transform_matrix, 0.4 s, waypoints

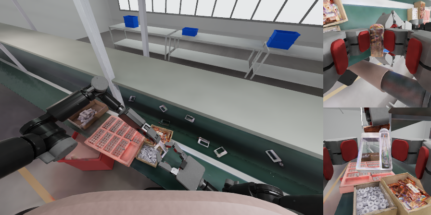R 349 1 237, 60 78 16, 79 -61 -3, 33. L 383 25 268, -25 -66 -70, -49 -54 69, 21. Base. Camera 80 2 881, 69 -1 -73, 0 -100 1
right matrix: -0.079 0.794 0.602 0.349 -0.145 -0.607 0.781 0.001 0.986 -0.026 0.163 0.237; gripper: 0.033
left matrix: 0.835 -0.489 -0.254 0.383 -0.518 -0.540 -0.663 0.025 0.187 0.685 -0.704 0.268; gripper: 0.021
base: 0.000 0.000 0.000

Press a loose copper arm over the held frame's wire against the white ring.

right matrix: -0.077 0.793 0.605 0.349 -0.154 -0.609 0.778 0.001 0.985 -0.033 0.169 0.237; gripper: 0.024
left matrix: 0.836 -0.489 -0.250 0.383 -0.516 -0.541 -0.664 0.026 0.189 0.684 -0.704 0.265
base: 0.000 0.000 -0.001
